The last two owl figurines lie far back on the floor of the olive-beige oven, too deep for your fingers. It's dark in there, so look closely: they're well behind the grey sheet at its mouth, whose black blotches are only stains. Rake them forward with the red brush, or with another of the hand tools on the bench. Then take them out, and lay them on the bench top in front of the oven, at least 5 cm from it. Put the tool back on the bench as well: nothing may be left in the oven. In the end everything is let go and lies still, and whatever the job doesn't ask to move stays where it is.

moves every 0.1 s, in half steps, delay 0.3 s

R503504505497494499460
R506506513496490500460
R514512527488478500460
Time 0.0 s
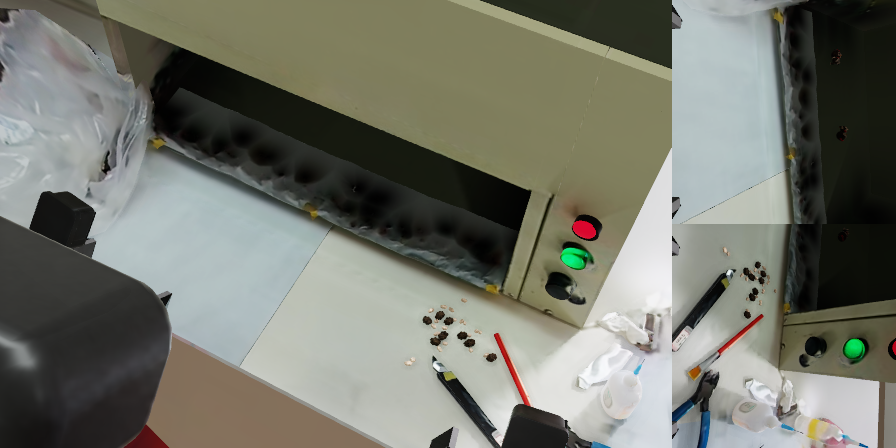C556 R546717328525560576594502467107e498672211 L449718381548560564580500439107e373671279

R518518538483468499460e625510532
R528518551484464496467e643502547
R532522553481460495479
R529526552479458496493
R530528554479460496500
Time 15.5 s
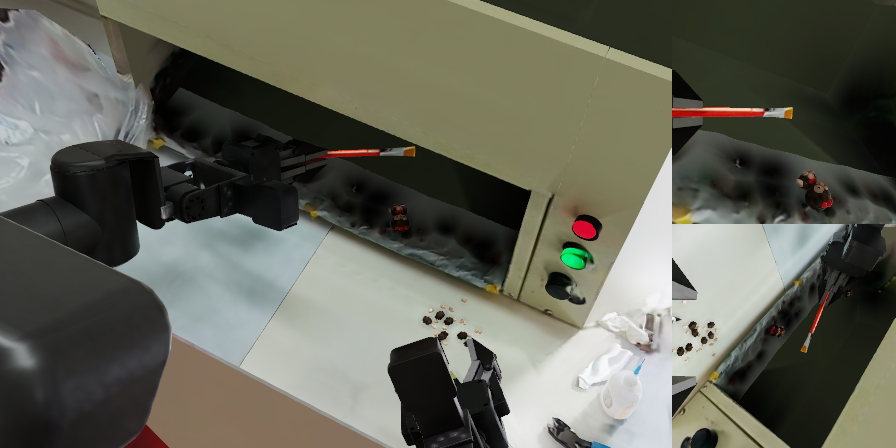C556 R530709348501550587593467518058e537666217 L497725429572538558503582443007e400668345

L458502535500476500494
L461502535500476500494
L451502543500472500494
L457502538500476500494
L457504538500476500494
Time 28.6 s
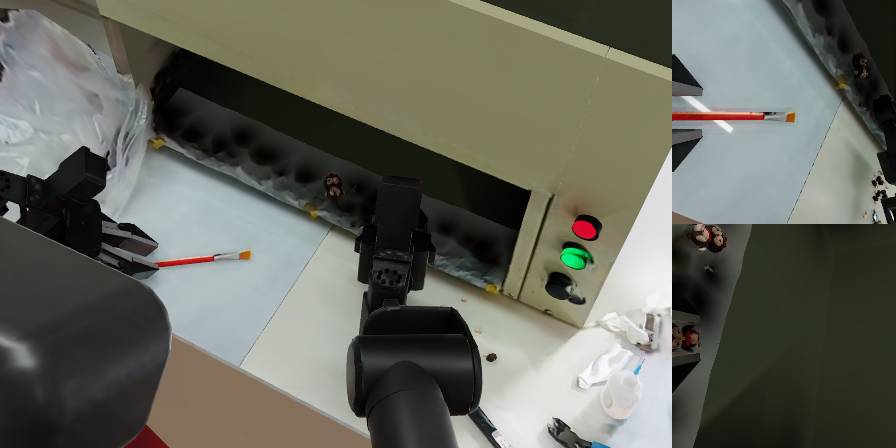C556 R524733409515544589599500483023e519669284 L446736396571570510513501401026e358655334

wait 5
R496490493 L499488498
R495478489 L498474497
R486478457 L522454513502494496533
R474484427 L546438526505490490532
R462498399e542524400 L586454542509484483522
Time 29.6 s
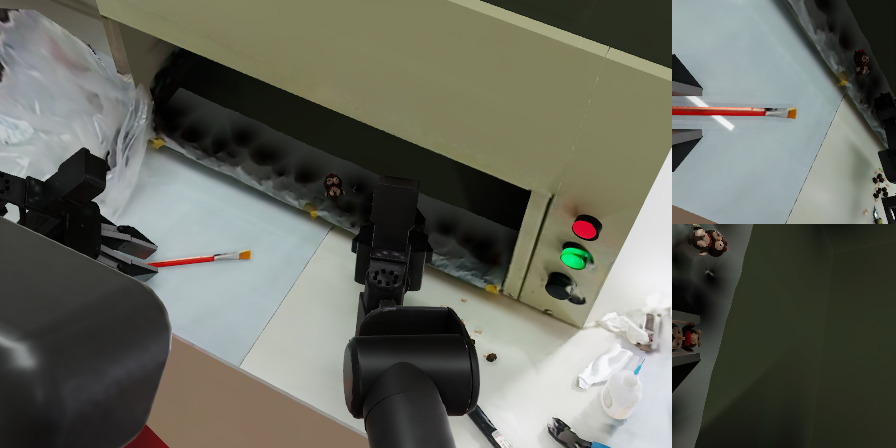C556 R523732409515544589599500483023e520670281 L446736394570571509512500401026e358655334

R458500388e540516396 L615476554509478480506
R460508403 L629486555507476477500
R465518423 L626486557509476476500
R478524452 L621488558508476479500
R487530471 L618488555508476479500
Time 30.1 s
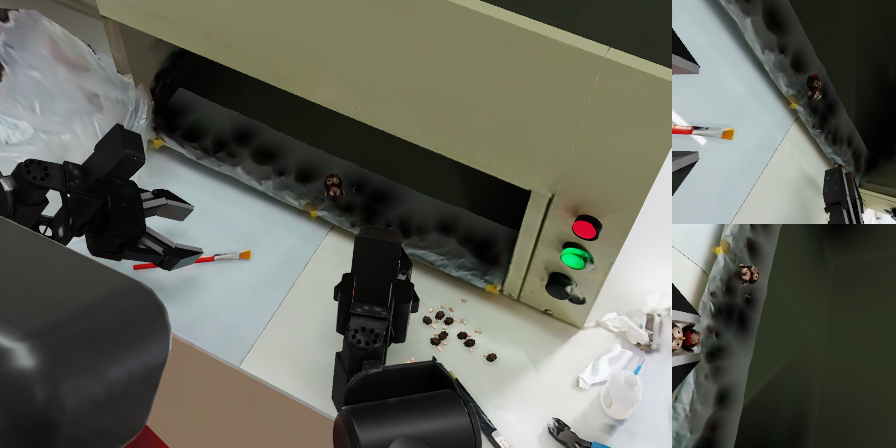C556 R517728388516543589598500482023e527676262 L463729401575563521526501404058e366661334

R492526484 L600484549507480481500
R490524487 L582488539505484485500
R494512494 L555488532505488490500
R495506496 L535488523503492493500
L515488517502496496500
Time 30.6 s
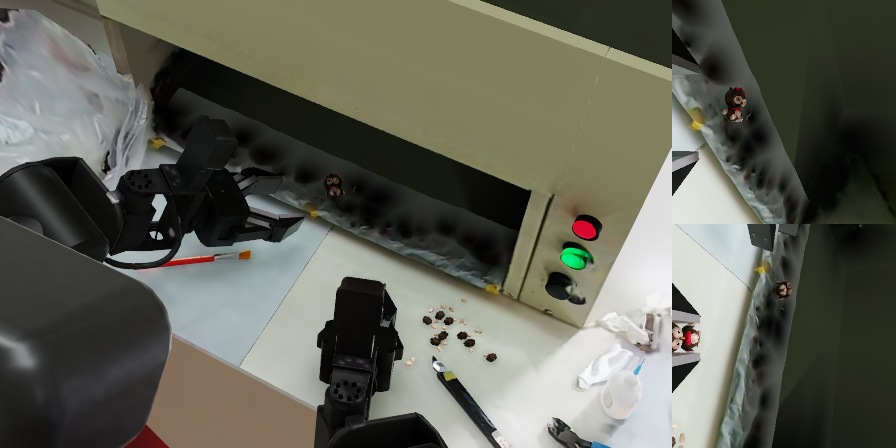C556 R513734379516543589598500483023e527677254 L491729413578548539545500411058e389673334

L507486512
L502488511
L503488510
L503488510
L502488508
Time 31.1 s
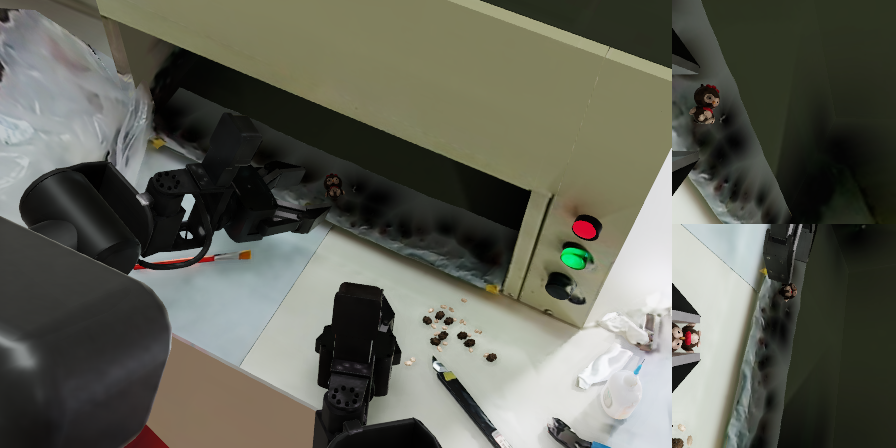C556 R512735378516543589598500483023e526677253 L497729415578546543548500412058e397674335

L502486508
L502486508
L501488509
L501490509
L501490509
L501490509
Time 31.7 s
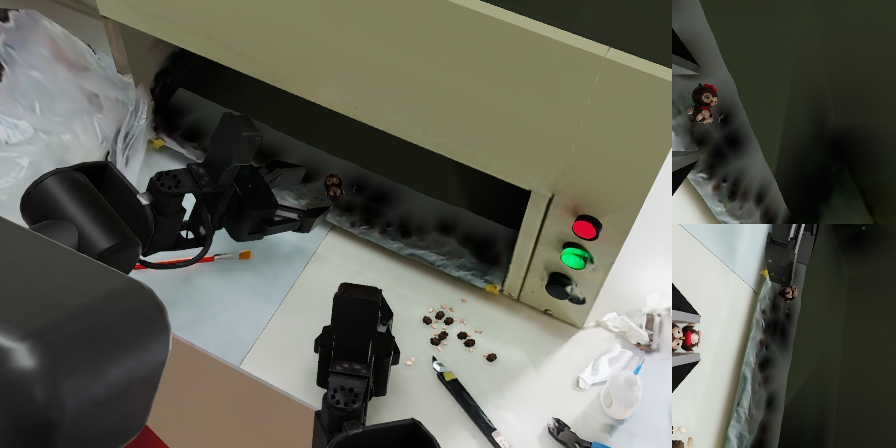C556 R512735378515543589599500483023e526677253 L497729415578545543548500412058e397674335

L501488509
L501488509
L501490509
L501490509
L501490509
L500490507
L500490507
L500494507
L500494507
L499494505
L500494504
L499494505
L499496505
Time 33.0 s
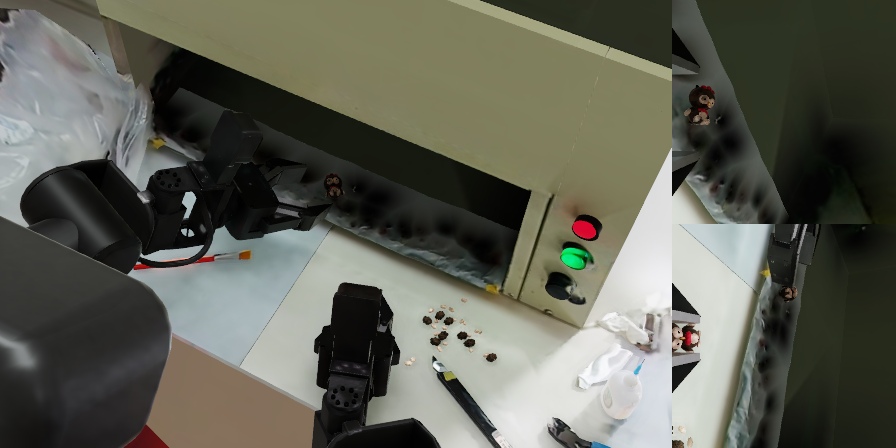C556 R512735378515543589599500483023e526677253 L497729416578545543548500412058e398674335

R500500500500500500521 L510502513502498496500
R500500500500500500521 L521508523504498495500
R500500500500500500518 L529512525503498493500
R500500500500500500505 L527512526505498492500
R499476491 L526512524504498495500
R497450483 L526514524504498495500
R497438472 L518504517502500496460
R496440463 L505500509500500500460
